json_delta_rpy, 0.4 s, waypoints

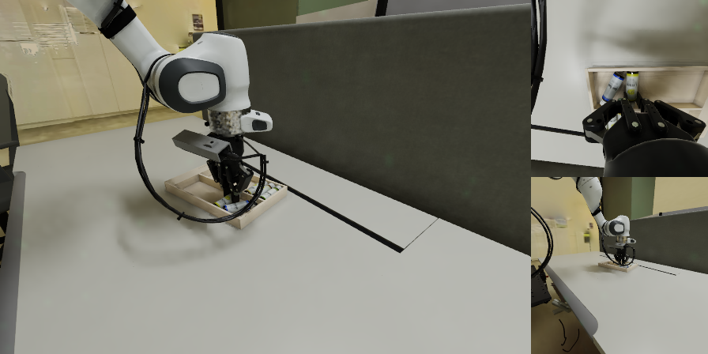R 665 -31 20, 0 -1 -100, -17 98 -1, 24. Camera 388 -505 353, 56 69 -46, 77 -64 -1

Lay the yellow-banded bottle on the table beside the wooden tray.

{"arm": {"position": {"x": -0.2, "y": -0.1, "z": -0.1}, "rotation": {"roll": 0.4, "pitch": 0.2, "yaw": 0.5}, "grip": 0.00}}
